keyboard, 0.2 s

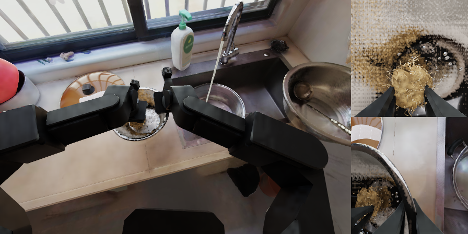R -59 485 311, -38 84 39, 92 29 27, 10. L -155 511 265, 0 100 9, 100 0 -8, 37. Camera 811, -2 88 47, 100 2 0

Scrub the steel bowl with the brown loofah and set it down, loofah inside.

R> x10 L> d15 r1 s10 k2 l5 x16
